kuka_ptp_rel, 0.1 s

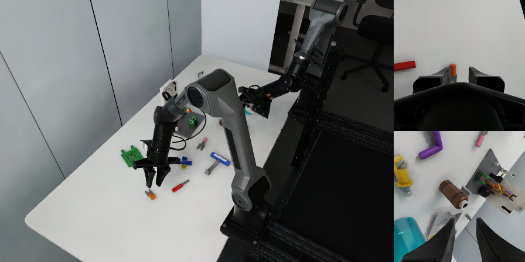R joints 77 91 -26 -80 47 18, 214 -115 135, 75 3 -66, 54 56 63, 28. L joints -12 115 -58 34 53 -14, 308 331 76, -4 47 -88, 43 80 41, 28. Camera -106 758 851, 37 -63 -69, -86 -51 0

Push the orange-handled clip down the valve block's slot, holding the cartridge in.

L: PTP_REL {A1 2.87, A2 0.43, A3 -1.93, A4 -4.78, A5 0.20, A6 6.94}
L: GRIP(27.9)
